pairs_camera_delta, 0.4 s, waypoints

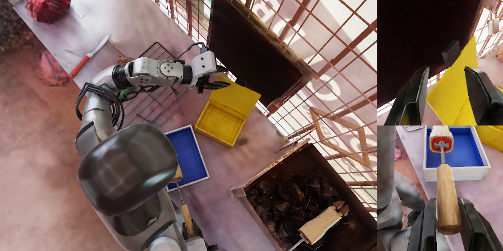R 2 264 724, -27 -69 67, 96 -28 9, 18. L 100 -130 744, 93 0 37, 9 97 -24, 36. Camera 867, 0 -25 -97

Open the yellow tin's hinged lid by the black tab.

R: position x=+0 y=+0 z=+0 rotation rx=+0.0 ry=-0.1 rz=+0.0 grip=-18 | L: position x=-124 y=-6 z=+81 rotation rx=+5.8 ry=-10.3 rz=-24.7 grip=+1
